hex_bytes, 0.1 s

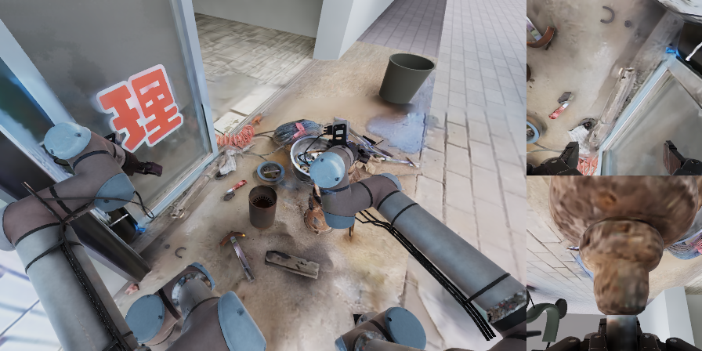R 320 490 571, 54 38 75, -81 0 58, 26. L -381 562 496, 2 87 49, -100 1 3, 87. Camera 981, 2 75 66, 100 -3 0

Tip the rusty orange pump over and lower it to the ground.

7C678286B7E583783CFFE800800800800800800014
